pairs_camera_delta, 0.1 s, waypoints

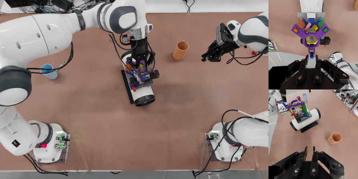R 385 -174 875, -50 32 81, 20 -87 46, 22. L 44 -93 791, 15 74 65, 95 -28 10, 29. Camera 1038, 0 -35 -94

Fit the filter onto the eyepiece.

R: position x=+38 y=-9 z=+23 rotation rx=-0.7 ry=+2.0 rz=+1.4 grip=-1 | L: position x=-23 y=-11 z=-10 rotation rx=-0.3 ry=-0.5 rz=+0.8 grip=+1
